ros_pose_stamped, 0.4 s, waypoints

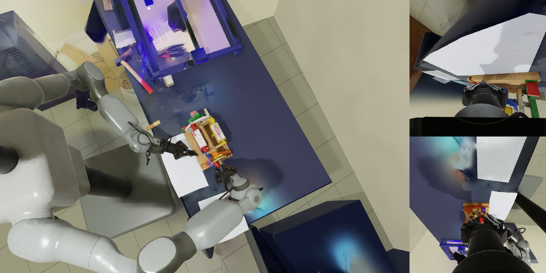R 579 -175 166, -6 50 -86, -99 -12 0, 16. L 516 -68 29, 75 -45 -49, 43 89 -15, 0. Camera 461 -308 1344, 9 23 -97, 93 -36 0
right_pose: {position: {x: 0.5788, y: -0.1754, z: 0.1656}, orientation: {x: -0.722, y: 0.641, z: 0.196, w: 0.173}}
right_gripper: {position: 0.0162}
left_pose: {position: {x: 0.5161, y: -0.0675, z: 0.0287}, orientation: {x: 0.156, y: 0.849, z: -0.176, w: 0.472}}
left_gripper: {position: 0.0000}

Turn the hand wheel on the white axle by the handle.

right_pose: {position: {x: 0.5729, y: -0.1772, z: 0.1571}, orientation: {x: -0.721, y: 0.643, z: 0.195, w: 0.170}}
right_gripper: {position: 0.0000}
left_pose: {position: {x: 0.5127, y: -0.0673, z: 0.0230}, orientation: {x: 0.157, y: 0.854, z: -0.177, w: 0.463}}
